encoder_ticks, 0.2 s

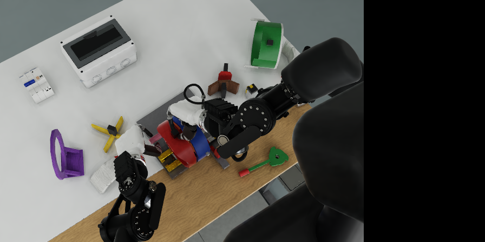R joints 111 9 -40 87 10 -40 -31, 399 33 181, -8 73 -68, 99 13 2, 14, tips -110 118 150, -123 159 165, -106 114 121, -122 112 104, -143 110 95. L joints -30 10 -39 -73 98 -1 28, 447 76 92, 5 -80 -59, 100 8 -3, 24, tips 48 114 186, 51 174 197, 52 125 145, 71 130 131, 93 133 126. Camera 27 244 1173, 36 -22 -91, -52 -85 0
3308,2145,1587,3038,2159,1597,1701,14,-110,118,150,-123,159,165,-106,114,121,-122,112,104,-143,110,95,1711,2162,1600,1215,3159,2040,2362,24,48,114,186,51,174,197,52,125,145,71,130,131,93,133,126

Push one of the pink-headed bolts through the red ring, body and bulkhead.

3307,2146,1585,3038,2159,1596,1699,0,-110,117,151,-123,159,165,-106,114,121,-122,112,104,-143,110,95,1711,2163,1598,1213,3160,2043,2361,30,48,114,186,51,174,197,52,125,145,71,130,131,93,133,126
